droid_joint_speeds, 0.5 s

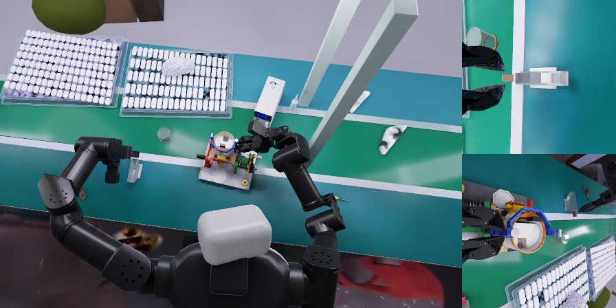R joints -37 -19 33 -93 11 44 71, 521 -7 183, 13 69 -71, 98 -18 1, 10. L joints -85 66 -105 -72 -79 -49 -8, 486 475 92, 27 -1 -96, 5 100 0, 24. Camera 49 -5 1389, 34 2 -94, 5 -100 0

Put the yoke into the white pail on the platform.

[-0.02, -0.03, 0.03, 0.00, -0.06, 0.00, -0.04, 1.00, 0.00, 0.00, 0.00, 0.00, 0.00, 0.00, 0.00, 0.73]
